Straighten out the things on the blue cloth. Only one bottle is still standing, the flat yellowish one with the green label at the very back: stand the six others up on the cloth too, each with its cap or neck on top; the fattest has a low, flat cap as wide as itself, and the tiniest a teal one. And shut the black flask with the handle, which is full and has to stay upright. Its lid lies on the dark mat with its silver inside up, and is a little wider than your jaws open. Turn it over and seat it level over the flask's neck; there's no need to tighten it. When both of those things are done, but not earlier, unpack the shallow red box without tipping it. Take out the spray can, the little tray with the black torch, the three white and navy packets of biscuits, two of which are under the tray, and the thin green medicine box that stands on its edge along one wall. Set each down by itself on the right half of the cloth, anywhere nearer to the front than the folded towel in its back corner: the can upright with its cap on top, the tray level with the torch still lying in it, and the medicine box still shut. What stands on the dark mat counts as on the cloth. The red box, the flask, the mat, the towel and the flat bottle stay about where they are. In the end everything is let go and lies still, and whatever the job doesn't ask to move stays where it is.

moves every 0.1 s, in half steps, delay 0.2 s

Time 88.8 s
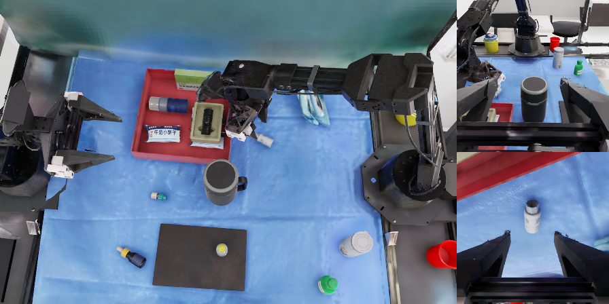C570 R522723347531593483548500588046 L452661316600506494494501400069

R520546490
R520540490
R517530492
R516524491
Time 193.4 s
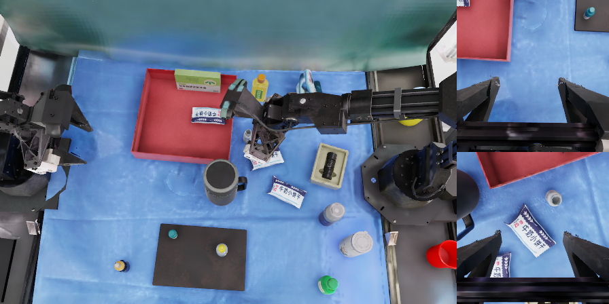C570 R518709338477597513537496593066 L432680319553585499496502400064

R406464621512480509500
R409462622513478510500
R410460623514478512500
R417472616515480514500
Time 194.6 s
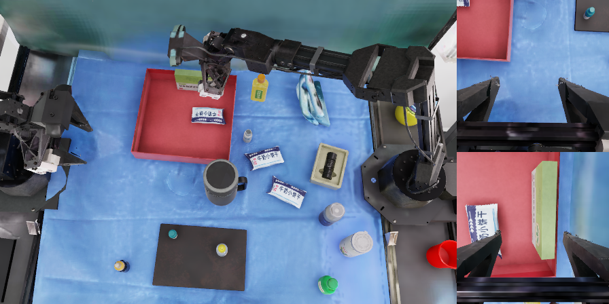C570 R487712379467593518509484598066 L432680319553585499496502400064

R491472514503502508500
R491474514503502508500
R491474512503500508500
R493476510502500506500
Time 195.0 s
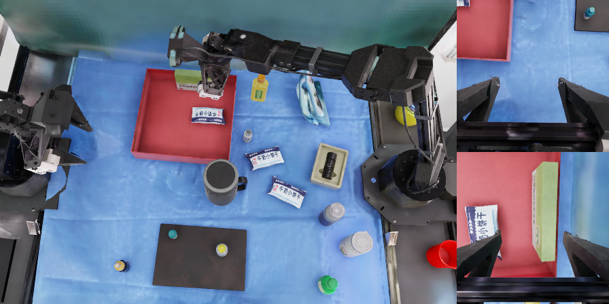C570 R487713379467592519509483598066 L432680319553585499496502400064

R496478508
R498486504
R498490501
R498490501
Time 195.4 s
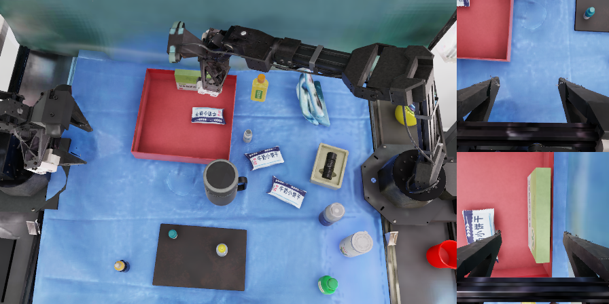C570 R486711380465592519509483598066 L432680319553585499496502400064

R500490500
R500492500
R501494502
hold
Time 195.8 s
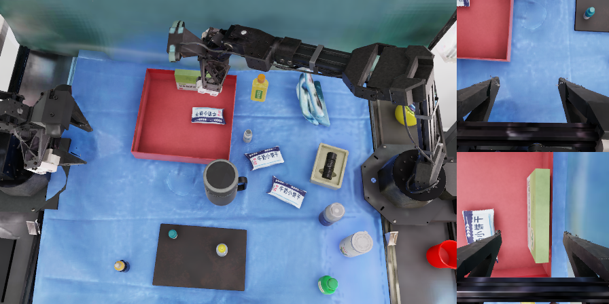C570 R486710380465592519509483598066 L432680319553585499496502400064

hold
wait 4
R493514500
R487526502
R482542506
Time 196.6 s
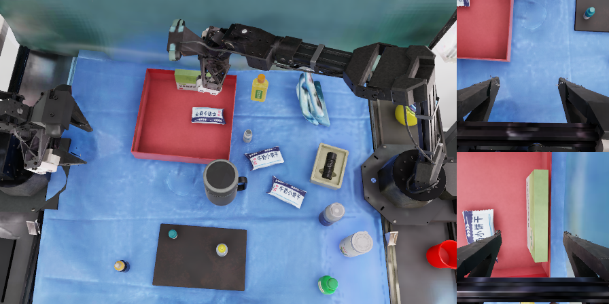C570 R486709381464591519509483598066 L432680319553585499496502400064

R482560506
R484560505
R487556502
R490546500
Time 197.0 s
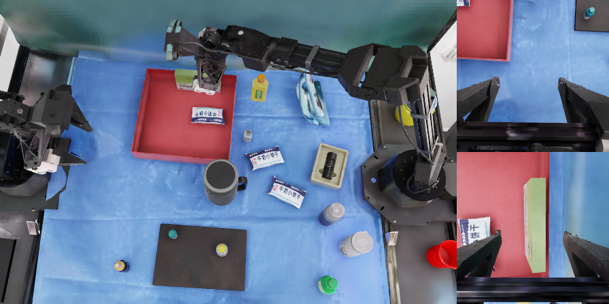C570 R483712382463591520510482598066 L432680319553585499496502400064

R493540500
R496534498
R498530497
R499528496
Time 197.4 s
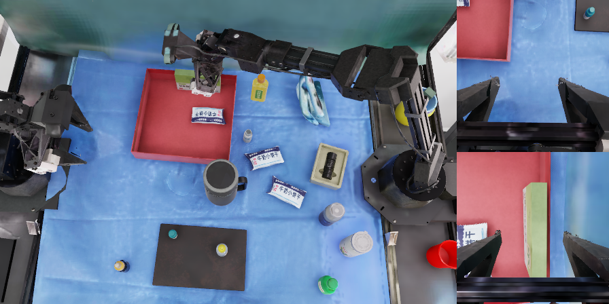C570 R481716383463591520510482598066 L432680319553585499496502400064

R499528496
R499528496
R499528496
R499520496
R500510497
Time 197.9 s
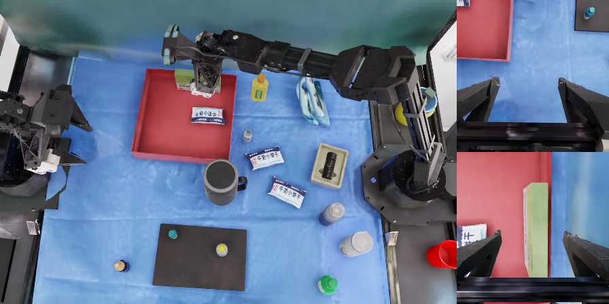C570 R481717383463591520509482598066 L432680319553585499496502400064

R500506497
R500504497
hold
hold
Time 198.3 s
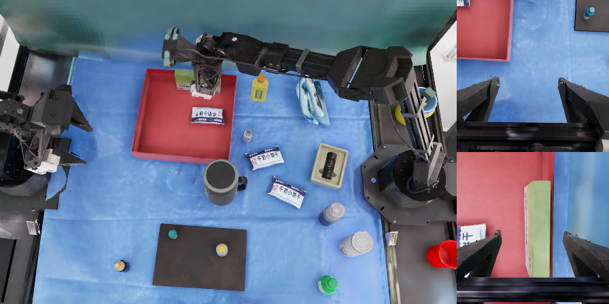C570 R481719383464591520509483598066 L432680319553585499496502400064

hold
R500502497500500500494
R500502497500500500494
R502502499500500500487
R502502499500500500487
R502502499502500499487
R503502498500500500487
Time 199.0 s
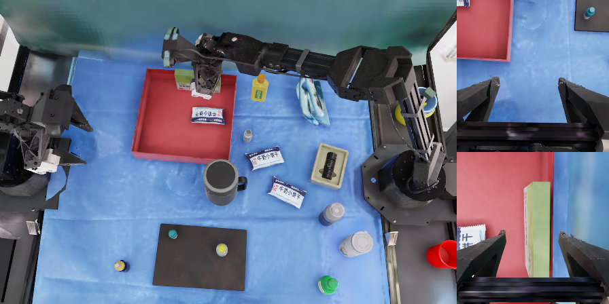C570 R481719383464591520509482598054 L432680319553585499496502400064

R500502497500500500487
R502500499500500500487
R503498500500500500487
R501498502500500500487
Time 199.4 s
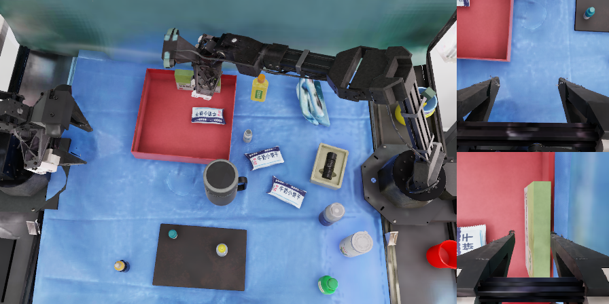C570 R481719383464591520510482598034 L432680319553585499496502400064

R500496500500500500487
R500496500500500500488
R500496500500500500490
R500498500500500500491
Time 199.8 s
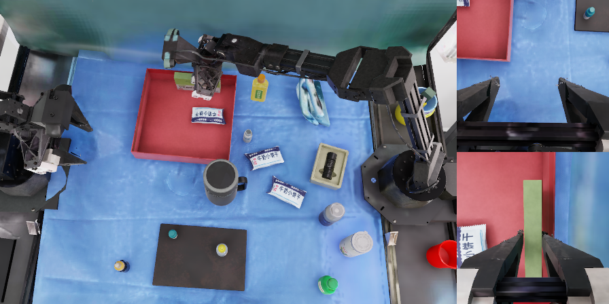C570 R481720383464591520509482598017 L432680319553585499496502400064

R500498503500500500491
R500498500500500500495
R500496503500500500495
R503478498502498499495
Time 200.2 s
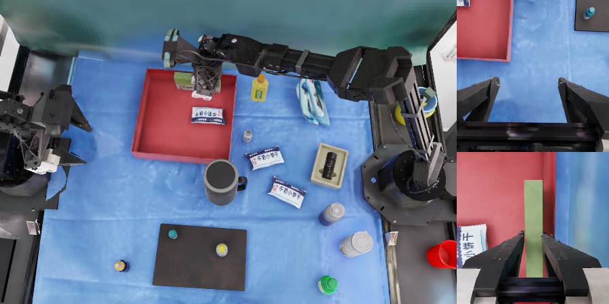C570 R481720383464591520509482598016 L432680319553585499496502400064

R505456494503496498504
R521416474509492486500
R529380455516488478500
R547372427524490469500
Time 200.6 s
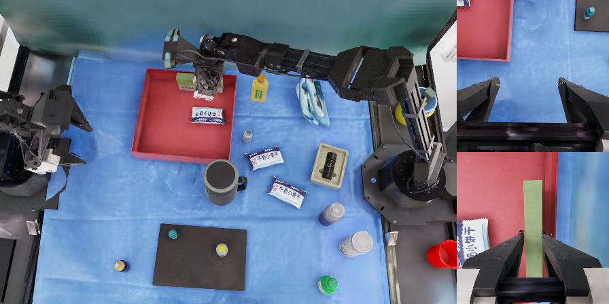C570 R484718382468593519508482598016 L432680319553585499496502400064

R564384406529492463500
R572404390536498468500
R577420386539502475500
R561426381536502495500
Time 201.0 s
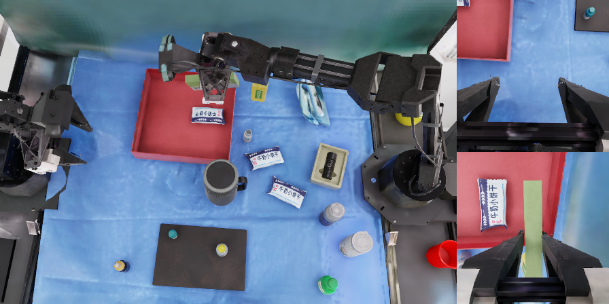C570 R493699369486594531498469595016 L432680319553585499496502400064

R544430376534500512500
R521438369520496533500
R503446362508492544500
R498458358493492550500
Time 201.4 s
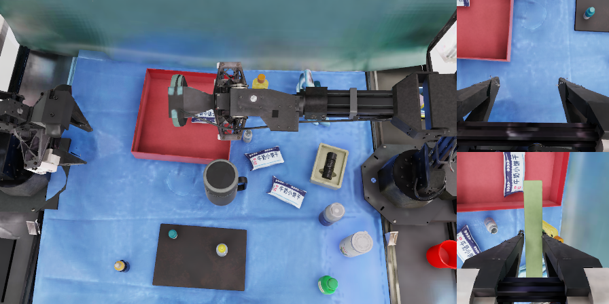C570 R501686346487586549500451587016 L432680319553585499496502400064

R500468357481492552500
R513484355468494547500
R523494352458496544500
R545522361449504531500
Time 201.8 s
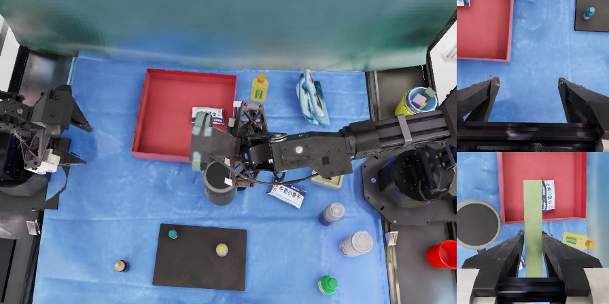C570 R502678319459581542512459590016 L432680319553585499496502400064

R562542367443510521500
R579570392444520505500
R589592412445524494500
R583620450461522482500
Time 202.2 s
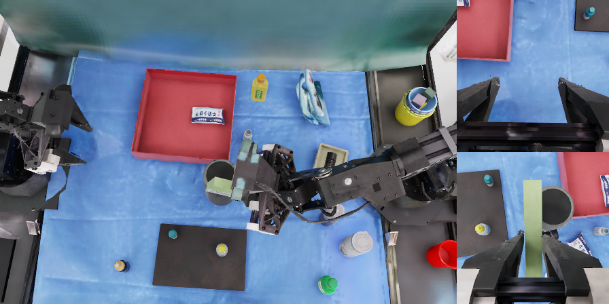C570 R510680294444581518523494597016 L432680319553585499496502400064

R574638479477518473500
R545636513498506471500
R519630535512494473500
R503610540517488480500
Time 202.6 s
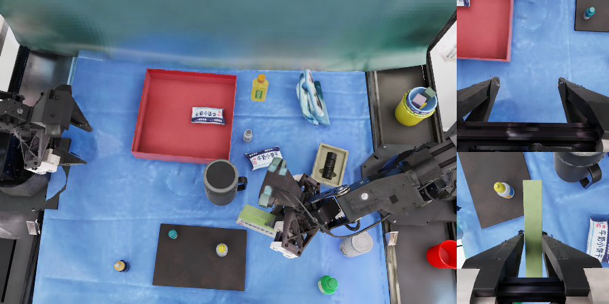C570 R524698285453588505535514593016 L432680319553585499496502400064

R497592542517488482500
R499568531513492488500
R500554523508496491500
R501536514505498494500
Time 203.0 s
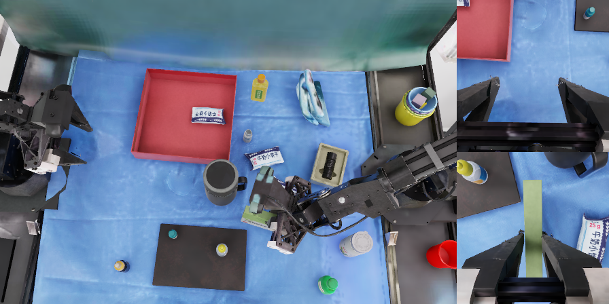C570 R525713289461592508530504595016 L432680319553585499496502400064

R504528512505500494500
R505522514505500494500
R504522512504500495500
R504522512504500495500
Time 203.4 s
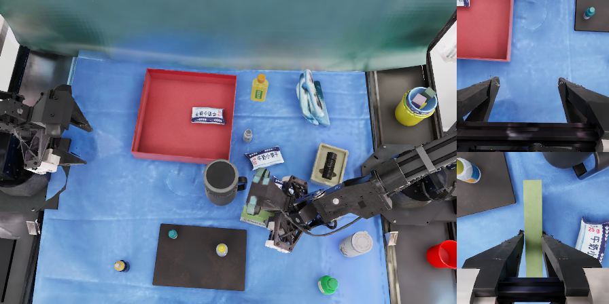C570 R525716290462592509529502596016 L432680319553585499496502400064

R506522511504500495500
R504516509
R502510506
R500504503
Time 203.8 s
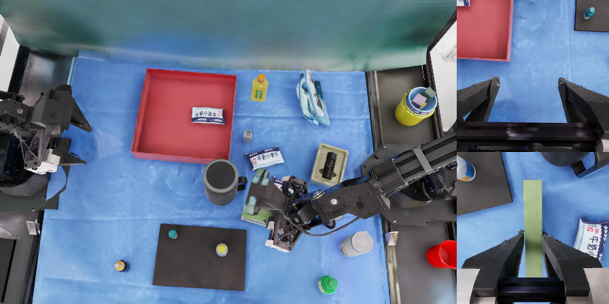C570 R525718291463592510529501596016 L432680319553585499496502400064

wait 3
R498502501
R501506502
R500508500
R500510500
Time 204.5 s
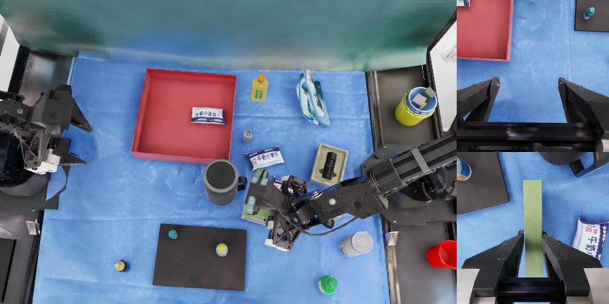C570 R525719292464593511529500596016 L432680319553585499496502400064

R500510500
R501510502
R501512502
R502514499
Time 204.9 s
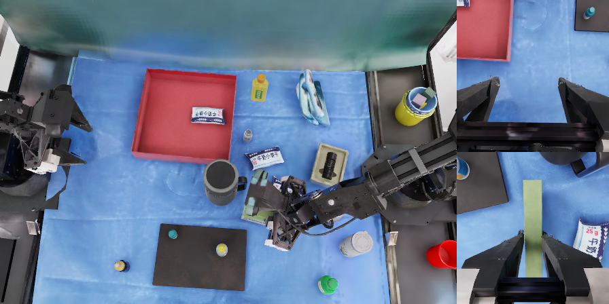C570 R525720292464593511528500596016 L432680319553585499496502400064

R500500500500500500500
R500500500
R503502500
hold
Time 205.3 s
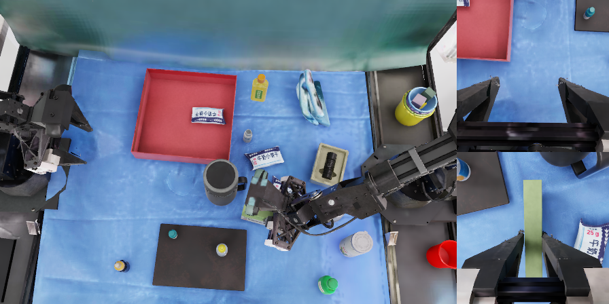C570 R525720292463592511528500596016 L432680319553585499496502400064

R504502502500502500540
R503500500500500500540
R502502499499500498528
R500500500499500498508
hold
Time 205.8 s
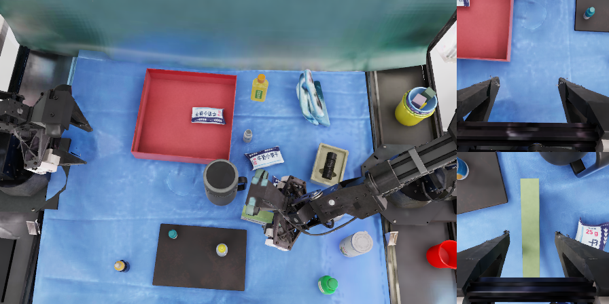C570 R525721292463592511528500596052 L432680319553585499496502400064

hold
hold
R503478498
R506456498
R499410506500502503500
